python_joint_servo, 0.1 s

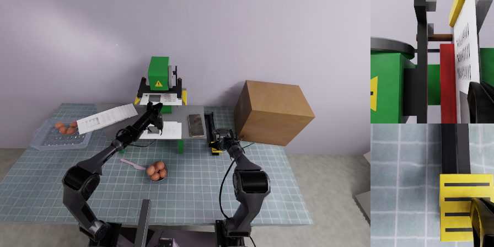R joints 0 99 -62 6 27 -5, 417 -288 85, 47 1 -88, 2 -100 0, 0. L joints -27 105 -85 17 -17 78, 528 51 305, 87 -49 0, 0 0 -100, 2. Camera -69 -65 893, 63 -2 -78, 0 -100 3
right.servo_j([0.004, 1.721, -1.077, 0.105, 0.470, -0.086])
right.gripper.move(0.000)
left.servo_j([-0.467, 1.829, -1.477, 0.301, -0.302, 1.367])
left.gripper.move(0.002)

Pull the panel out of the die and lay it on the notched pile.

left.servo_j([-0.468, 1.829, -1.478, 0.297, -0.300, 1.370])
left.gripper.move(0.000)
